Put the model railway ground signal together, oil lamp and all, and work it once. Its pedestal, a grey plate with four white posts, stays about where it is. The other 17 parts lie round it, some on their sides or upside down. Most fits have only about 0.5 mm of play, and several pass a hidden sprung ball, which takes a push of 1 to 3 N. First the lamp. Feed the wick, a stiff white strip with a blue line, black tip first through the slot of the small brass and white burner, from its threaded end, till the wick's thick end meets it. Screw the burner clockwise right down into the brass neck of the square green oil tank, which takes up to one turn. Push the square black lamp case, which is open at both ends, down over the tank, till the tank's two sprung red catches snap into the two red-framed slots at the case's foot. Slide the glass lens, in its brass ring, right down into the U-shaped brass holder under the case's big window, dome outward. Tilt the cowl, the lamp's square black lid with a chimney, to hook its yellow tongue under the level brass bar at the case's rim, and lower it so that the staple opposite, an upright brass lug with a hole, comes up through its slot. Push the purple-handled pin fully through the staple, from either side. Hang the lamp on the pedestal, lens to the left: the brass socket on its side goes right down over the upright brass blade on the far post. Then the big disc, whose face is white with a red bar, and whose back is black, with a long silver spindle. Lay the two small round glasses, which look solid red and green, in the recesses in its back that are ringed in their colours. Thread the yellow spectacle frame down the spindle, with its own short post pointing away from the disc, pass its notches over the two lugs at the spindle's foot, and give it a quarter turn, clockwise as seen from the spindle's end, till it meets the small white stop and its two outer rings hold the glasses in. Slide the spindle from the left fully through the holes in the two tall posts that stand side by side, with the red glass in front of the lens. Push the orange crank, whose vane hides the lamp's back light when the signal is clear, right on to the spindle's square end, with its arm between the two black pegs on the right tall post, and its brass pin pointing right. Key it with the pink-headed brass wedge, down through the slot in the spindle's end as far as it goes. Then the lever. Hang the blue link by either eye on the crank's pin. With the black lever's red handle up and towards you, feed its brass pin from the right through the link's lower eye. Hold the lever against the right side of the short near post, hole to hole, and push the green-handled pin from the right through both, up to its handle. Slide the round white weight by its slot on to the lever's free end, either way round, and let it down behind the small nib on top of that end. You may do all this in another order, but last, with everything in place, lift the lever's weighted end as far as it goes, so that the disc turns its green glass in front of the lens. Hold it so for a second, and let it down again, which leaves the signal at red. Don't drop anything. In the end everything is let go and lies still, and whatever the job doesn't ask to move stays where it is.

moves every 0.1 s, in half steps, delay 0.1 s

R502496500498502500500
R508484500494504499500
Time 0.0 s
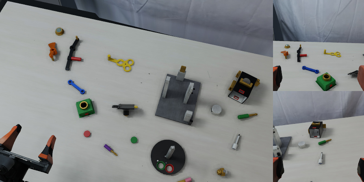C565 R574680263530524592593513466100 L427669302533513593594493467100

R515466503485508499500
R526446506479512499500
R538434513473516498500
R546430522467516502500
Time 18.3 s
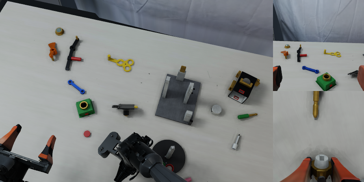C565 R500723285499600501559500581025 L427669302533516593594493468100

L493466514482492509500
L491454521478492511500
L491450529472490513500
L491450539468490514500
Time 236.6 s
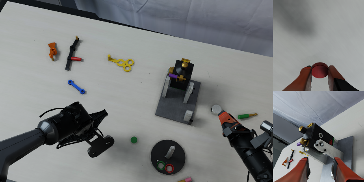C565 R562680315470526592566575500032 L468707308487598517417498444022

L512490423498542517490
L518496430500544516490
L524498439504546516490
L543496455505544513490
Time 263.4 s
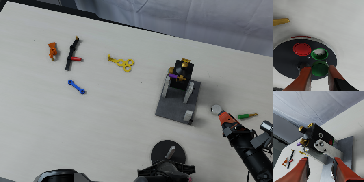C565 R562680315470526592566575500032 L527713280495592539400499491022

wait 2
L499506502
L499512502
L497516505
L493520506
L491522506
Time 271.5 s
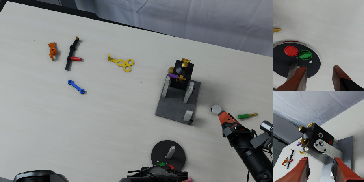C565 R562681315470526592566575501032 L518704273495595531400497494034

L412468495502496508500
L416474510501480504500
L422478525500466500500
R505472497507502496500 L437484536499454496500
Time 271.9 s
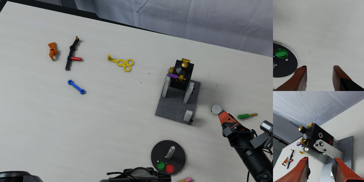C565 R563680315470526592566575501032 L503701274490595529401495484034

R511442493517504492500 L449486543501450494500
R507440513509510486500 L461488544501450494500
R500452533499516480500 L467488543500450492500
R490478546485520479500 L472490544500450492500
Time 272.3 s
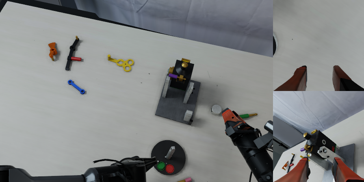C565 R563674318476526594572569499032 L498701282486596524409497458034

R483494547475522483500 L473490543502450491500
R474504539472522488500 L476490545502452491500
R469506532471522491500 L478490544502452491500
R460506520469522493500 L480490544502452491500
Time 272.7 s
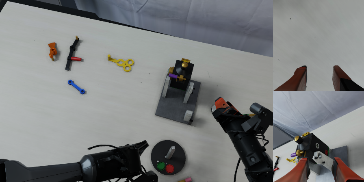C565 R559676324487540591576562483032 L494701289484597520422500438034

R453506509468522493500 L480492544502452491500
R447508494468520495500 L482492544502452491500
R449508486470518497500 L486492543502456491500
R459504483477516497500 L488492536502466493500
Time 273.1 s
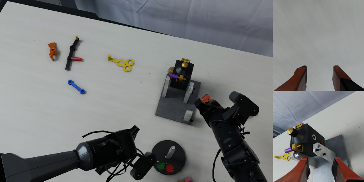C565 R550679324497556582576555465032 L491701296483597516440502420034

R467500483481512498500 L493492529503474495500
R475498483485508496500 L495492524503478497500
R478496485486506495500 L497494521503482497500
R482498484489506497500 L499494521503484497500
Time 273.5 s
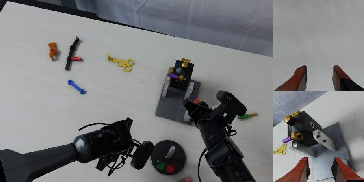C565 R545680322501564576574550456032 L489701300483598514451504413034

R485496487491504496500 L498492519501488498500
R485496489493504498500 L498492519501488498500
R486496491493504498500 L500492518503488497500
R486496491493504498500 L500492518503488497500
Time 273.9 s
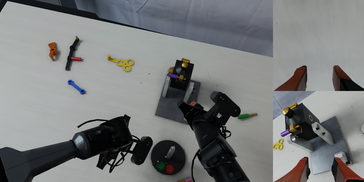C565 R542681320503568573575547453032 L488701301483598512457504410034

R490496492494504499500 L500492516503490497500
R495498495 L501492514504494499500
R497498497 L501492512
R500496498 L503492512
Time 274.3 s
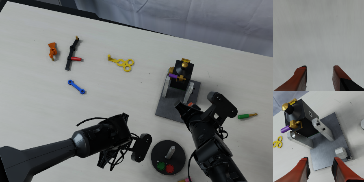C565 R541681319504570572574547451032 L488701302483598512459504409034

R500494500 L503492512
R500494500 L503492512
R500494500 L500492510
R500496500 L498494507
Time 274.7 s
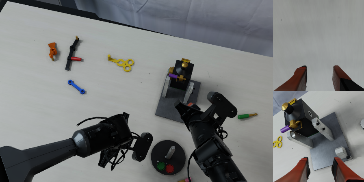C565 R541681319504570571574546451032 L489700303484598513460505409034

L497498505
L497498503
hold
hold
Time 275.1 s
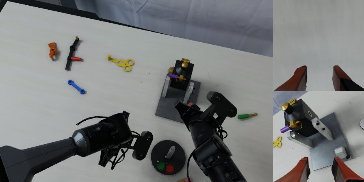C565 R541680319504570571574546450032 L489700304484598513460506409034

R479504480489502497500 L494500510500488498500
R457508459478504495500 L488502519499476496500
R449512451474506496500 L487502522499472496500
R451516442472508496500 L487504524499470496500
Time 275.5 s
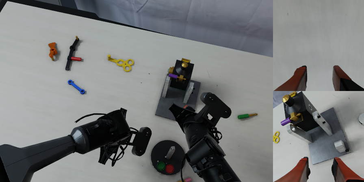C565 R535681314507575565575539447032 L487700307484598513469507405034

R453518433470508497500 L489504523497468495500
R454516429470506495500 L489504521497468495500
R455514424468506493500 L491504521497468495500
R458514422468506493500 L490504519498468492500
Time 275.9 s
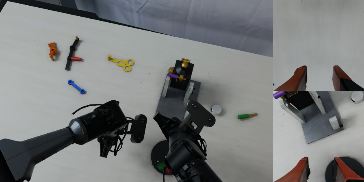C565 R526682301512585551576526440032 L483700314484598510488508401034

R462514421468504493500 L488504519498468492500
R470520417467504490500 L489504523498466492500
R473524414466504486500 L488506526498462492500
R483522428470504487500 L493504522498470492500
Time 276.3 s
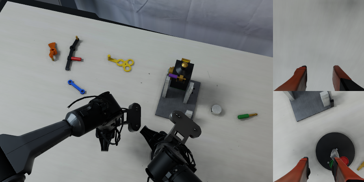C565 R520684290516591538577512437032 L479701318484598507505508400034

R501542461479506489500 L493504520498472492500
R514566488486506491500 L493502522498472492500
R523582503490504492500 L494504524498468492500
R519564504493504496500 L491504531500462492500
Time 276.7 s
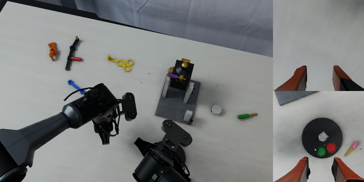C565 R521692285523593528577500436032 L476701323486599505521508403034

R513534503 L486504534500458490500
R509512504 L485504539500454490500
R511508502 L484502543501454487500
R510508500 L485502547501452487500
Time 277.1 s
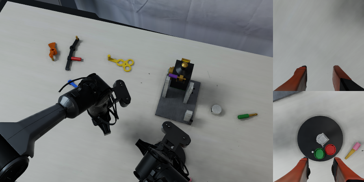C565 R521695285523594527576500436032 L470701331488599502548507412034

R510508500 L485502549503452487500
R508506500 L486502553503454487500
R504504501 L487502555503454487500
L487502559505454486500
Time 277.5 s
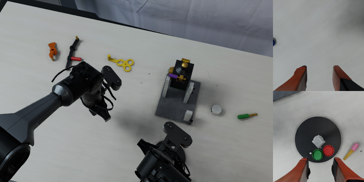C565 R522696285524594526576499435032 L465702338492600501567506426034

L486500561505454486500
L488500569506454484500
L489498575508454484500
L496496583510458483500
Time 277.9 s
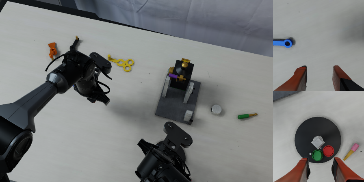C565 R522696285524594526576499435032 L459702350497600503586504449034

L501494588512464483500
L506494577513472485500
L518492576513482487500
L528490580516488488500
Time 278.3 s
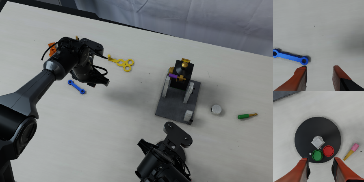C565 R522696285524594526576499435032 L457702362502600509592502462034

L535488586518492488500
L526492557512496489500
L528494557512498491500
L534494564516500490500
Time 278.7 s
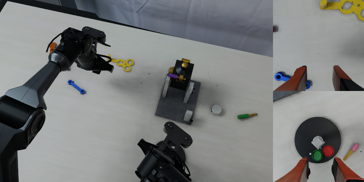C565 R522696285524594526576499435032 L462701374506598517594501465034

L538494571518500489500
L532494556514500490500
L528502547512500491500
L524508539510500491500
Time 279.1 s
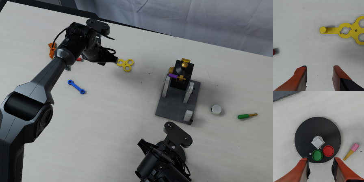C565 R522696285524594526576499435032 L465702383508597523594500465034

L523512536509500494500
L520510532509500494500
L519506526507500494500
L518502524507500494500
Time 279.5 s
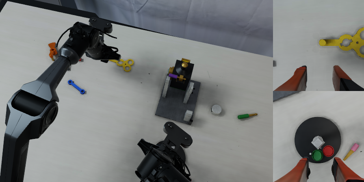C565 R522696285524594526576499435032 L467705387510596525594500465034

L516500523507500494500
L515500519507500494500
L515502519507500494500
L515500519507500494500
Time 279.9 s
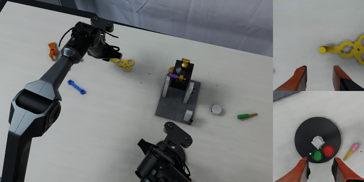C565 R522696285524594526576499435032 L468706389510596527594500465034

L514496515505500495500
L513492509505500495500
L510492506505500495500
L509492504
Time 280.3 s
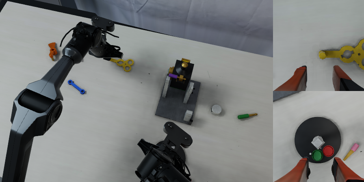C565 R522696285524594526576499435032 L468707390511596528594500465034

L509492504
L509492504
L509492502
L506492501
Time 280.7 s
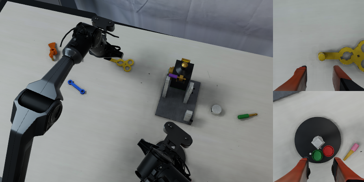C565 R522696285524594526576499435032 L469707391512595529594499465034

L504494499
L502494500
L502494500
L502496500
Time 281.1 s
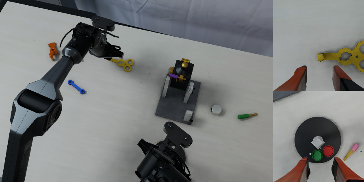C565 R522696285524594526576499435032 L469706391512595529594498465034

hold
hold
hold
R502510500500494492468 L491472498504500499500
R503522497503488485468 L483444498507498496500
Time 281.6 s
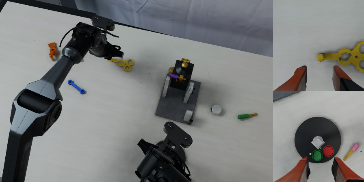C565 R523697285526593527576498435009 L469705390513595530594498465034

R505530495503482477483 L477424497513496495500
R503534495504476474500 L471414499515496494500
R501528498505478476500 L473428498514496497500
R500526498505476478500 L472432494514496497500
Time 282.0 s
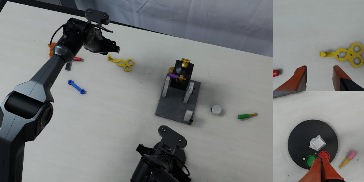C565 R525703285534588532582488445000 L466690389515592537594498467034

R497524497505476476500 L471430491514496497500
R495522497505478478500 L471440493512498497500
R495524497505476478500 L469434491514496497500
R493526498505474478500 L466430486514496499500
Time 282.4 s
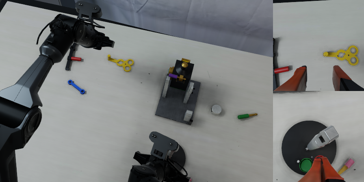C565 R525706285540583538586479454000 L462680387517589543595497469034

R494524499505476480500 L470440487512498499500
R491538498504476483500 L470438485514498499500
R491550498504476485500 L467440483514496499500
R491554496503478487500 L467444483512496499500
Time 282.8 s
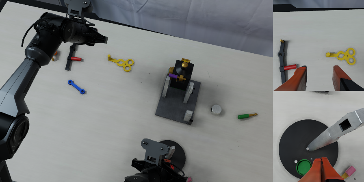C565 R525713284543578545589471465000 L458669384518585550595497470034

R493536498502486491500 L475462492508498500500
R494516499503492495500 L477470491508498500500
R496502499 L479476491506498501500
R497498497 L479478491507498502500
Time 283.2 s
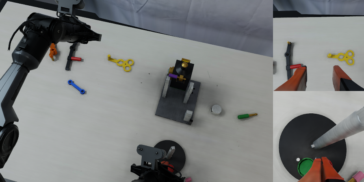C565 R525717285543576548590468470000 L455662381519582554596497471034

R497500497 L482478494507500502500
R499500496 L485482496506500501500
L485484497
L485486497505498503500
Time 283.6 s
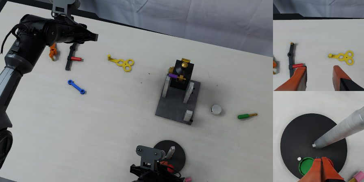C565 R524718284543576549590468471000 L453658379519580556596497472034

L487486497
L486488495504498501500
L487492499
L488496503
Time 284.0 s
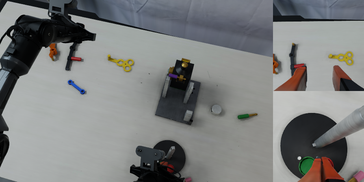C565 R524718284543576549590468471000 L453656378519579557596497472034

L491500504
L491500504
L493502504
L493500504
L493500504
L495500503
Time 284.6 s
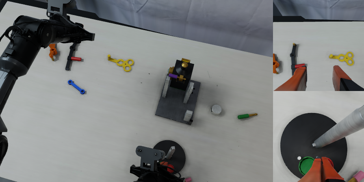C565 R524718284543576549590468471000 L452656378519579558596497472034

hold
hold
hold
hold
